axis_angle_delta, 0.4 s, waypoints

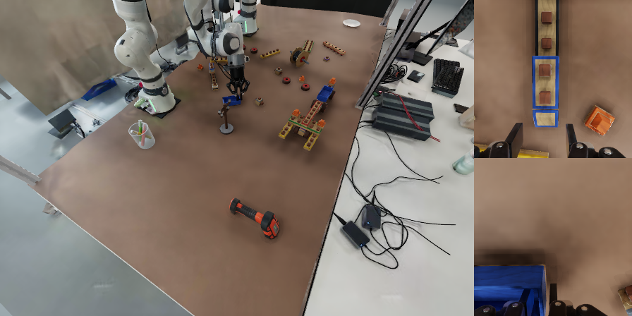R 371 -293 35, 26 -29 -92, 73 68 -1, 20. L 34 -81 90, 0 -2 -100, -76 -65 1, 46. Camera 821 -1087 765, -29 48 -83, 87 49 -2

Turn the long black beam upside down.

right position: -1.1 1.0 3.6; rotation: 0.44 -0.07 -0.90 4.1; gripper: 6.0
left position: 0.0 0.0 0.0; gripper: 4.5
